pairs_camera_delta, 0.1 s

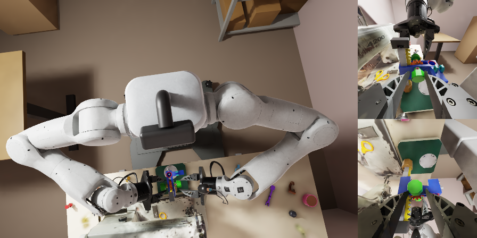R -62 285 872, 68 7 73, -8 -98 16, 44. L 7 283 871, -91 12 41, -6 -99 15, 39. Camera 1047, 0 -16 -99

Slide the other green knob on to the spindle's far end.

R: position x=-5 y=+3 z=+4 rotation rx=+0.1 ry=-0.7 rz=+0.5 grip=+2 | L: position x=+5 y=+1 z=+7 rotation rx=+0.5 ry=+0.9 rz=-0.5 grip=+6
